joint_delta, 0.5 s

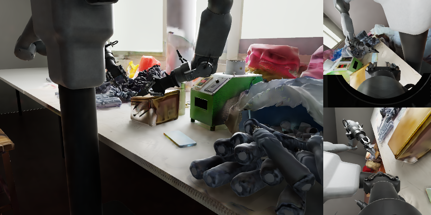R joints 35 42 -113 99 95 -26 -59, 218 -50 164, -57 71 -41, 48 -12 -87, 0. L joints 79 -34 -24 -128 -1 -11 62, 230 69 187, -2 -83 -56, -84 31 -44, 40. Camera -348 -911 361, 61 75 -24, 78 -63 0

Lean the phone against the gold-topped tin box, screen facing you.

R626416420566406538573580 L500500500500500500500499
